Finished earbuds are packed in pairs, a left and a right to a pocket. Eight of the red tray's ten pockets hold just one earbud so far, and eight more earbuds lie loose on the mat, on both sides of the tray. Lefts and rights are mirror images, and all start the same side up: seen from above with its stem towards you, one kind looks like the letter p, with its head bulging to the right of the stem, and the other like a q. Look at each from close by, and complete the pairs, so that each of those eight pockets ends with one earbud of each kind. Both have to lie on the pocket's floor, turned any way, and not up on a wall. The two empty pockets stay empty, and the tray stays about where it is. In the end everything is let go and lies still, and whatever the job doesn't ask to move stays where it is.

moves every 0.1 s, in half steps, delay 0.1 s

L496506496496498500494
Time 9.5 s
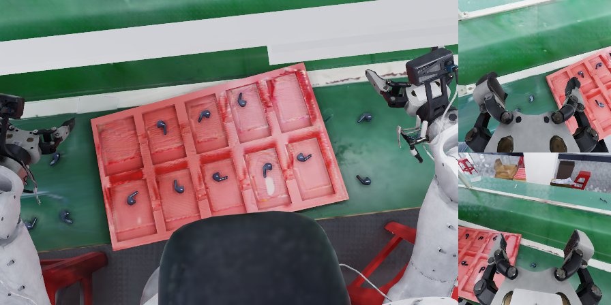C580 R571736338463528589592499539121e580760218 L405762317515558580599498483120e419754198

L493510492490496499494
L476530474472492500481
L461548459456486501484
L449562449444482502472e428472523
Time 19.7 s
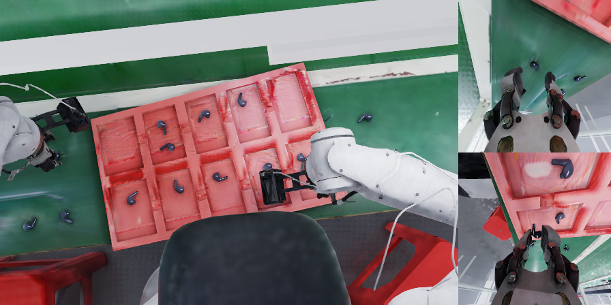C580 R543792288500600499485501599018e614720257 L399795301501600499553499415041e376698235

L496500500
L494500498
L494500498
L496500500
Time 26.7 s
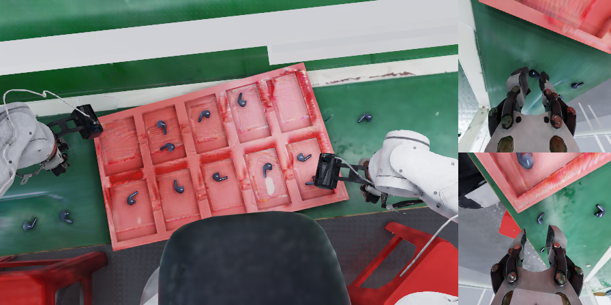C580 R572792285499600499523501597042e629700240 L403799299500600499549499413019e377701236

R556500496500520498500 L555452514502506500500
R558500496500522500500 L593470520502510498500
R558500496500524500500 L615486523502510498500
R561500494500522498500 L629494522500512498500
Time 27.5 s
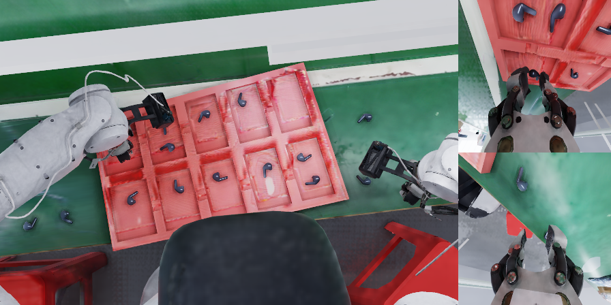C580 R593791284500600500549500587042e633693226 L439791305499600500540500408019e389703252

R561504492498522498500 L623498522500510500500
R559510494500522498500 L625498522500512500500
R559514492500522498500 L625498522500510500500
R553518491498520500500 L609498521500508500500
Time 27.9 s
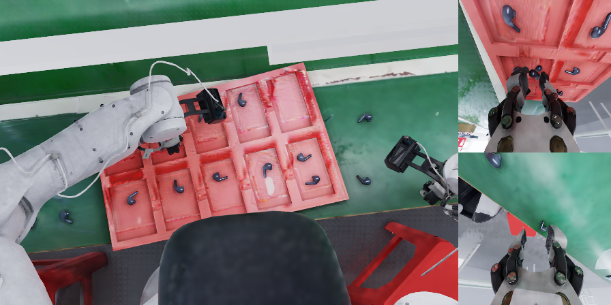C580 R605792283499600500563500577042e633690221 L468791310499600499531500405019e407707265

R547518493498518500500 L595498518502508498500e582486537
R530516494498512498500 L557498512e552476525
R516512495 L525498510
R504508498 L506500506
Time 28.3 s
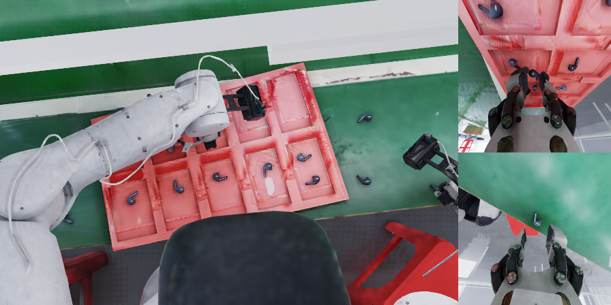C580 R613795282500600500571500570042e633689219 L484791312500600500527500404019e421706272

R502504498 L504498500
hold
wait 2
R500516498500502500500 L500512500
R500528500 L498524500
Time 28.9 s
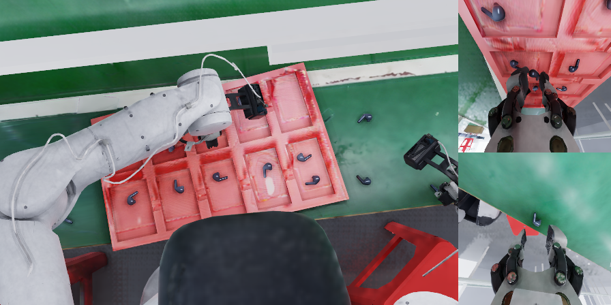C580 R614796282500600500572500570042e633689220 L484792313500600500527500404019e422706272

R500536498500504500500 L498536500498500502500
R500538498 L498538500e516502503
R500530498 L500530498e512496505
R500520498 L496518502
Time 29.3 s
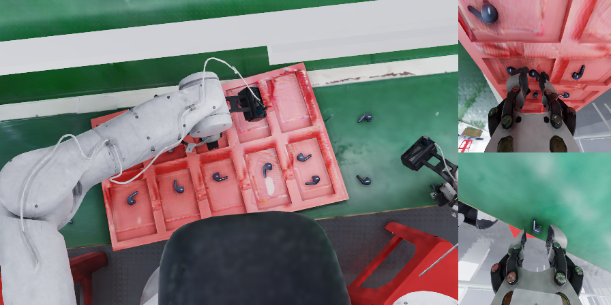C580 R614802282500600500573500568042e633691222 L485798313500600500528499404019e424707272

R500510500500502500471 L500508502500500500514
R500506500500502500471 L500506500500500500512
R500504500500500500482 L500504498500502500507
R500502500500500500494
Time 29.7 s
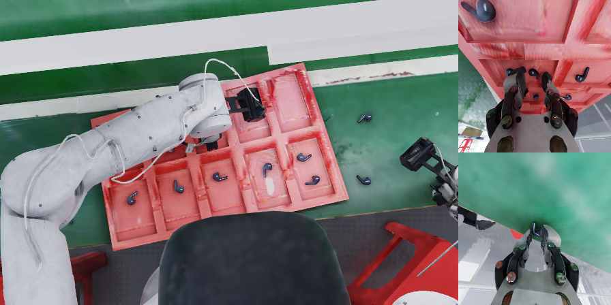C580 R614804281500600500573500568019e633692224 L484800313500600500528500404029e425707272

R500502500500500500494
R498502500500500500494
R498490500500500500504 L500492500
R500478500 L500484500
R496458502 L498470500
R494444506 L494460500
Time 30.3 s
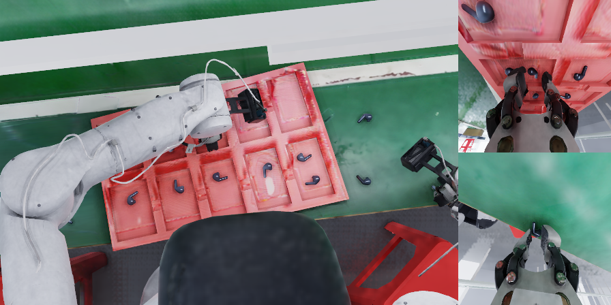C580 R614802281500600499573501568019e633691222 L484798312500600499527500404029e424706272

R464446506502490500500 L469460488500506500500
R435452506502480500500 L446466474500512500500e437458490
R393470505502468502500 L411480454500518500509e407458474
R369486506502462502500 L389490443502526500509
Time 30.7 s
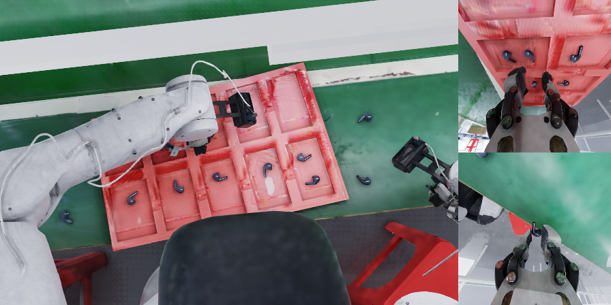C580 R605793281500600499567501575019e633690221 L476791308500600499520499402031e414701270

R352496503500458502500 L378498434500526500509
R352496503502458502500 L380498430498526500505
R350496502502456502500 L378498430498526500500
R352496503500456502500 L378498430500526500500
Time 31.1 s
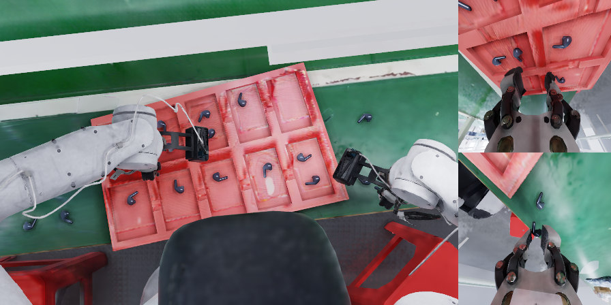C580 R577792281500600499543501590019e630698235 L452791296500600500500500400041e393695257

R350496502500456502500 L378500430500526500500e413492388
R352496503502458502500e427580604 L380500428498526500500e424494379
R352498501502458502500e411576601 L382506428498524498500
R350502498500458502500 L382512430500524498500
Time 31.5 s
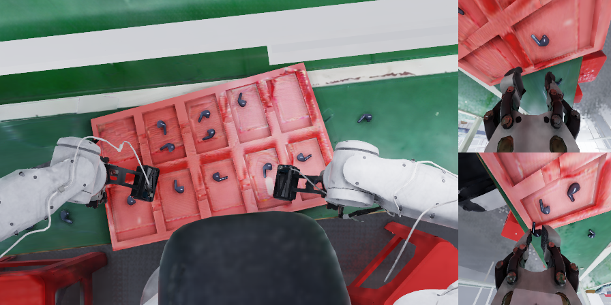C580 R547792281501600499513501599018e618711256 L427791282500600500478500402041e376692236

R370502500500462500500 L394516433498520500500
R388502501500468500500 L410518438496516500500
R432500502500480500500e437494552 L444514462498508500500
R466498502500490500500e468476534 L469512478498502502500
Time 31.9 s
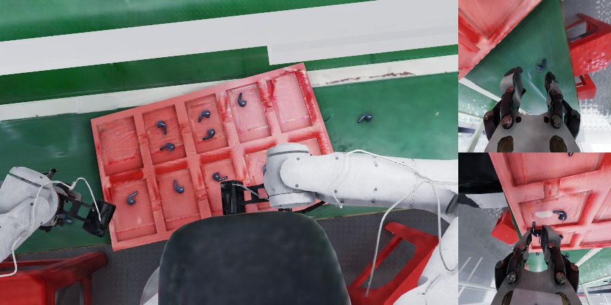C580 R523792280500600499488501599018e600720272 L407794271500600500464500407041e369689216

R490498507 L488506493
R496498504 L494502496
hold
hold
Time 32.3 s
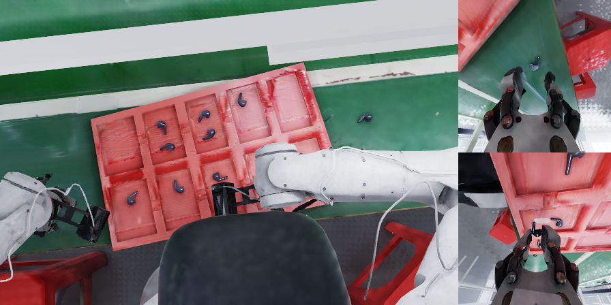C580 R520792281501600499485501599018e596718276 L405795269500600500462500407041e369689214

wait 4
R500512500 L498512500
R500524500502500502500 L498526500
R502536500 L502536498
R504540498e493482512 L504538498500500498500
R504530498e489472519 L502530498
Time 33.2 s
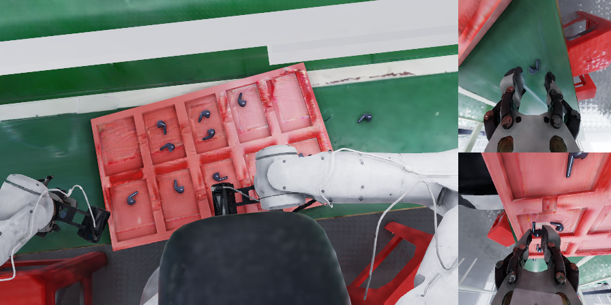C580 R519797281499600500486500599018e596719275 L405800269500600500463500407041e369690216

R504516504 L500520498
R502508504502498498514 L502512500500500500470
R500504502500498500512 L502506502500500500470
R500502500500500500508e495482510 L502502502500500500482e501492512
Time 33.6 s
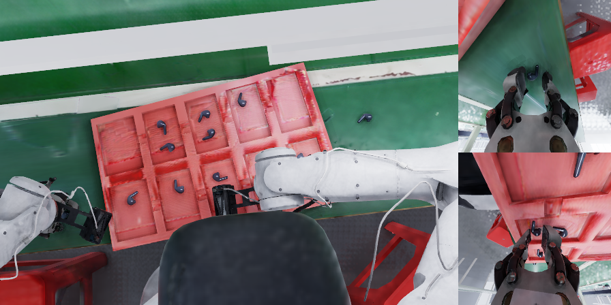C580 R520801281500600500485500599025e594715278 L404804269500600499463500407025e370692218

Re495482510 L502502502500500500493e501492510
R502500504 L502498506502502500493
L502498506502500500493
hold
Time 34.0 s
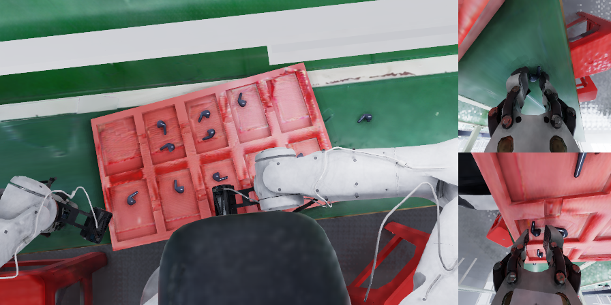C580 R520801281500600500485500599029e594714279 L405804269500600500463500407019e370691219

hold
hold
hold
hold
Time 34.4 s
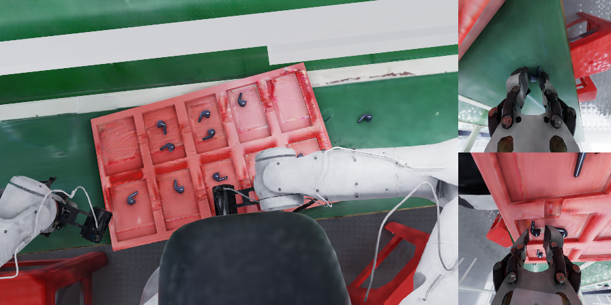C580 R520801281500600500485500599029e594714279 L404804269500600500464500407019e370691219

R500492498 L500488500
R500482500 L500476500
R502468500 L500458500
R504460502e505458510 L502446502
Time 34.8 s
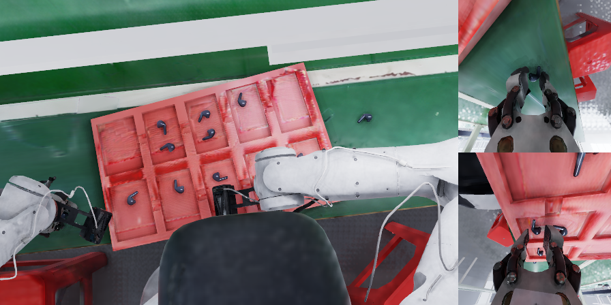C580 R520799281500600500485500599029e595712279 L405801268500600499463499407019e370690217

R528462506500514500500e526452500 L520446503502490500490
R553466511502526500500 L538454502502480500490
R587482512502542500509 L562472500502474500490
R605492513500552500509 L578488499502466500490
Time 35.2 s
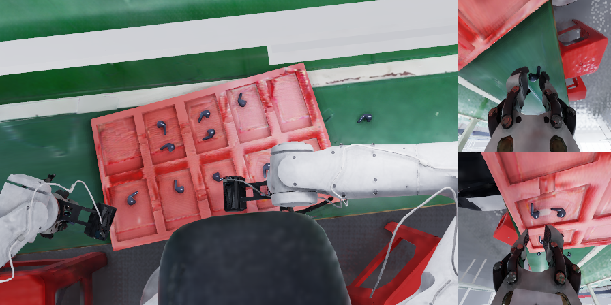C580 R528792282500600500499500600031e602705276 L411792268500600499474499403019e369688216

R615498513500556500509e589474422 L589498494500466500490
R618500512500556500505 L589500492500466500490
R620506510498556498500 L589502492500464500490
R618512512500558500500 L589502492500464498490
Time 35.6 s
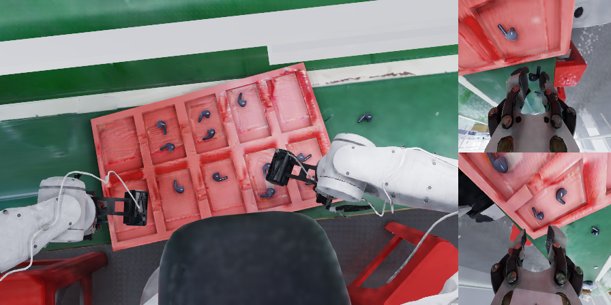C580 R551792285500600500538500592041e619701261 L428791267500600500503500400019e372691227

R606516511500550500500 L579504493500470498490
R596518506498544498500 L568504494500474500490
R560514504498528500500 L544504495498484500490
R532512500500514500500 L524502498498494500490
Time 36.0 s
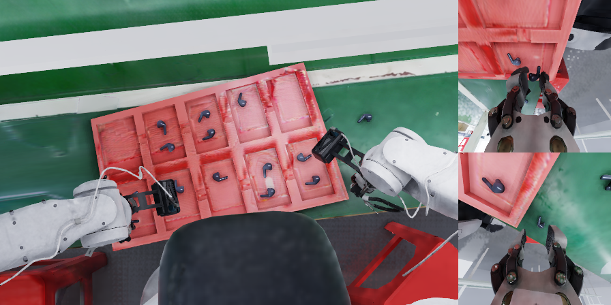C580 R570795287500600500567500575041e627699246 L443791266500600500525500403019e377695238

R512506497 L506502500
R506504496
hold
hold
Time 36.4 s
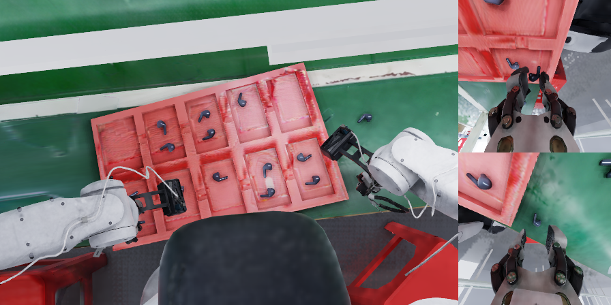C580 R572796287500600500570500572041e628698244 L445792265500600500527500404019e379696241

R502514498 L500514502
R502526498 L500526502502498500490
R502536498496498500500 L500534500
R502540498 L498538498
R500530498 L498530498
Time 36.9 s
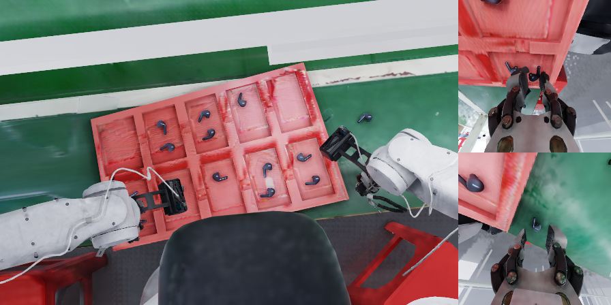C580 R573801287499600500569501572041e627699246 L445797266500600501527501404019e379698241

R500522496 L498522496
R500512498500498500471 L500512498498498498514
R500506498500500498471 L500506498498498500511
R498502498500500500482 L500502500500500500508
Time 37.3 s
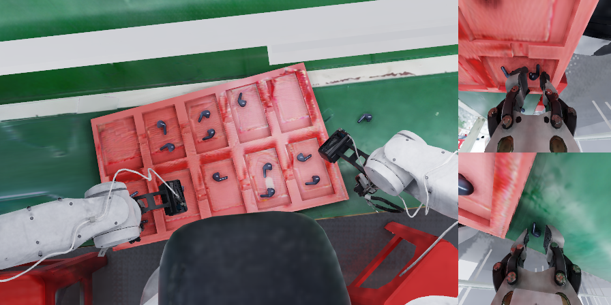C580 R573805287500600499569501572025e626701248 L445800266500600500528500404025e380700242

R498502498500498500494
R500500498500498500494
R500500498500500500494
R500500498500500500504
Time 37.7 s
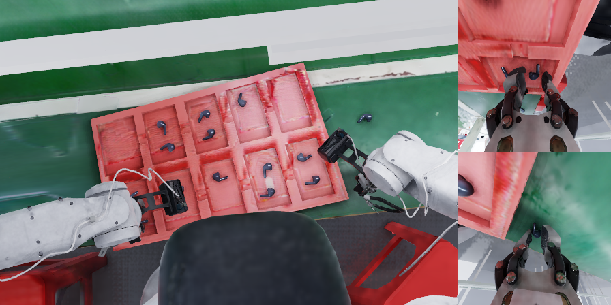C580 R573805287500600499569500572019e626701248 L445800266500600500528500404029e380700242

R500488498 L500492500
R500476498 L498484500
R496458504 L498468502
R492444505 L496458502
R462444504502488502500 L474460502502490500500
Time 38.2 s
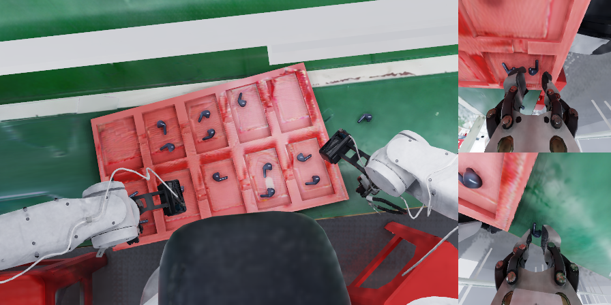C580 R573799286500600498569501572019e627700247 L444796265500600500528500404029e379698240

R434452500502478502500 L454466501502482500500
R394472493502466502500 L424480499500472500509
R370488492502458500500 L406490498500464500509
R357494487500452500500 L394496495500460502509
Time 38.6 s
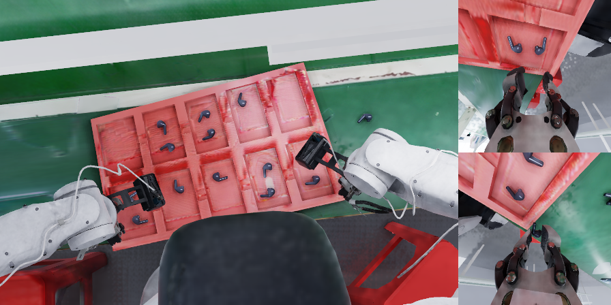C580 R558792285501600499555501583019e622700255 L433791265501600500542500409035e373693229

R355496485500452502500 L392500495500462502505
R357498487502452502500e392532595 L390502495500460500500
R357500485502452502500e378528586 L390502495500460500500
R353500483500454502500 L390506495500460502500
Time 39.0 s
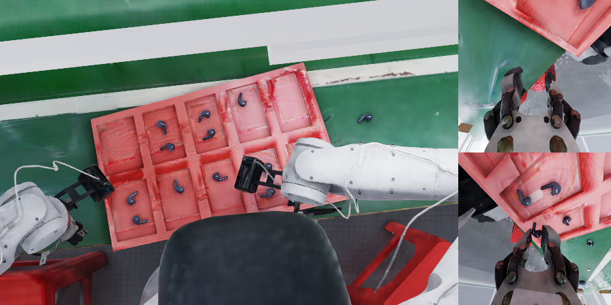C580 R533792282501600499528500596019e606705274 L414791264501600500563499422041e369689213

R357500485500454500500 L390510497500460502500
R373500488500460500500 L402516496500466500500
R389502487500466500500 L414518495500470500500
R428502491500478502500e421474521 L446516495500480502500
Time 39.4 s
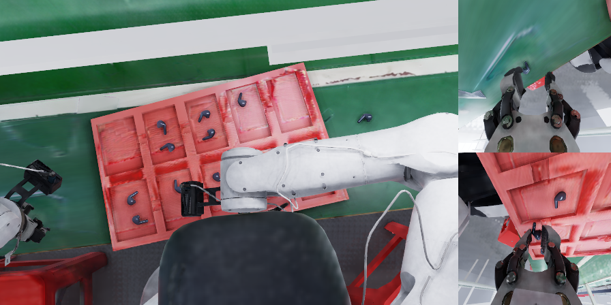C580 R502792279501600499493501600019e578708287 L392793263501600500583499444041e369686203

R462500496500490502500e451462515 L470510496500490502500
R491498509 L490506497
R496498506 L496502498
hold
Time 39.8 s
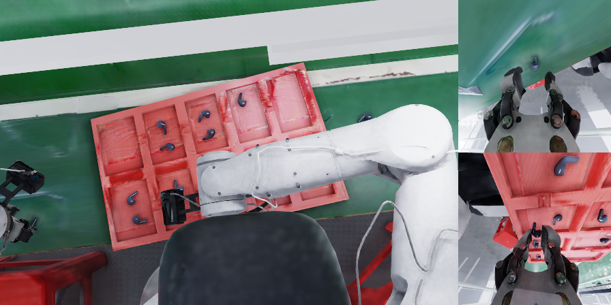C580 R495793278500600499485501599019e568704289 L386795262500600500586500450041e369686202

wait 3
R498510500 L500514500
R500524500 L500526500
R502536498 L500536498498498500500
R502538498e486500501 L500540498
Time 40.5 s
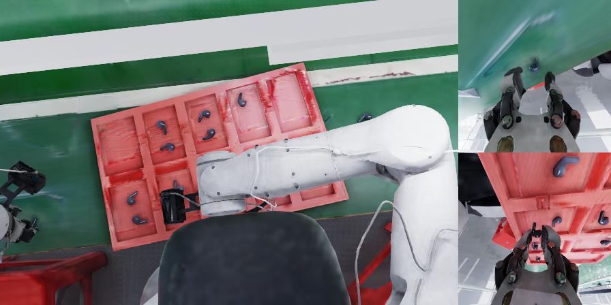C580 R495794278500600500485500599019e567705289 L386798262500600500587500450041e369686203

R502530498e486492503 L502530500
R504518502 L502520500
R502510502502500500514 L500510502500500500471
R500506500502500500512 L500506500500500500470
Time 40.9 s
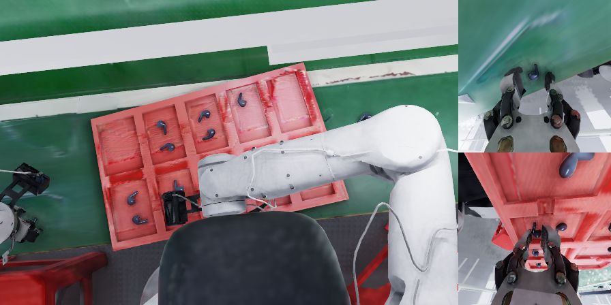C580 R495801278500600499485501599020e565705289 L386804262501600500587499451036e369688207

R500502498500500500508 L500504502500500500481
L500502502500500500494
L500502502500500500494
L500502502500502502494
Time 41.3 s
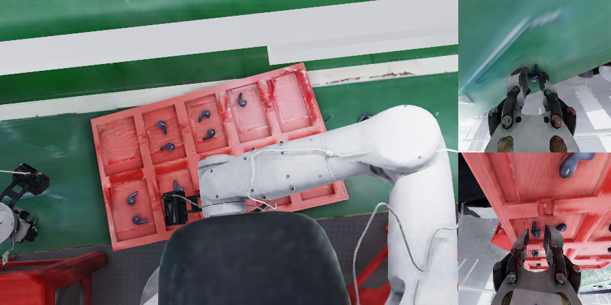C580 R495801278500600500485500599030e565705289 L386804262501600499587499451019e369688207

R500492500 L500490502500502502504
R500484500 L500476502
R502468502 L504456504
R504458504 L508444506
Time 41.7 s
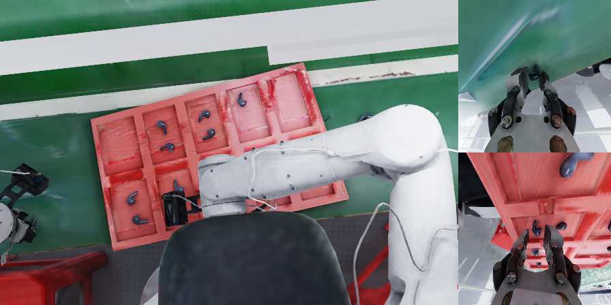C580 R496799278500600499485501599030e566704289 L386801261500600498587499451019e369687206

R529460522500494500500 L533446510502508498500
R554466536500490500500e552452499 L557452512502516498500
R587480554502488500509e583452491 L593472514502526498500
R610490565502482500509 L613488517504530500500
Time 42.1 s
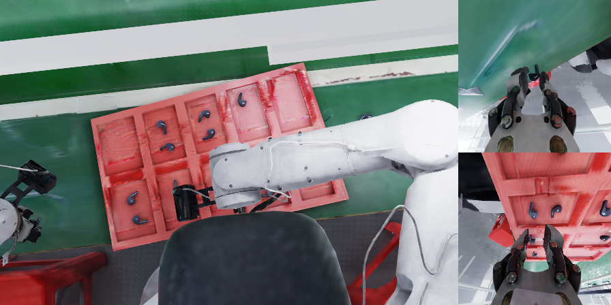C580 R503792282500600499479501598031e574698289 L394792262500600499583499444019e369686204

R626498572502484498509 L629496516502536500500
R626498572502484500505 L629500512500536500500
R624498570500484500500 L631500512500536498500
R626498570500484498500e592504444 L630500510500536498500e526548592
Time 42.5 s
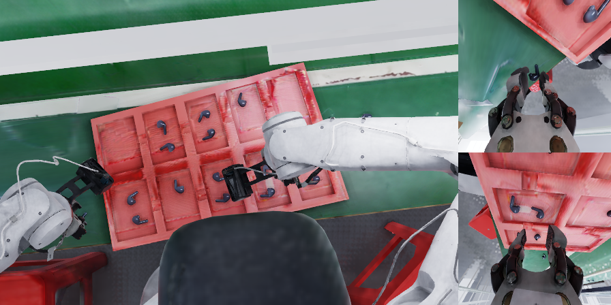C580 R527792296500600499464501593041e594692282 L419791266500600500568500427019e370690218

R626498574502484498500e584512441 L629500512500536500500e538554597
R622502570500486502500 L634500511500534498500
R624506570500484502500 L631500512500536498500
R626512570502484500500 L627502514502534500500
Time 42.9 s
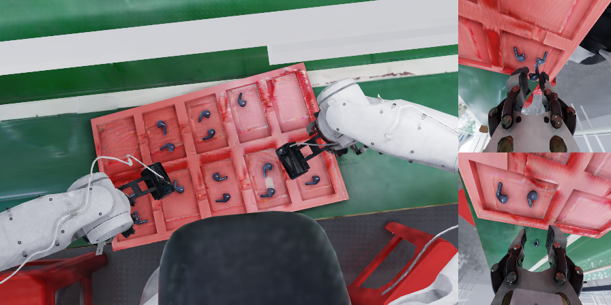C580 R552792310500600499450501586042e609692272 L444791268500600499548500412019e379699239

R608516561500488498500 L611502515502530500500
R599514552500490498500e496462504 L599502512500526498500
R566508538502492498500 L562502508500516500500
R537506520 L534502504502508500500
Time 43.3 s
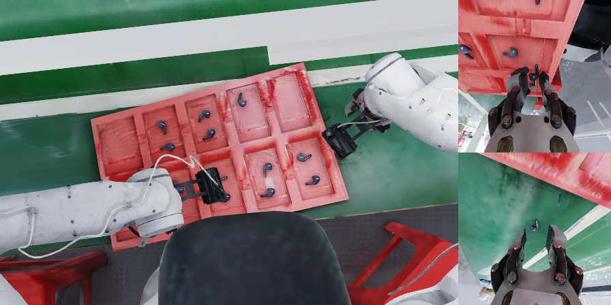C580 R573795322500600499441501581042e612688269 L465792270500600500529500404019e392705255

R509504509 L512502503e515482519
R504502504e492488507 L504500502e507480514
Re494488506 L498498506
R502496502
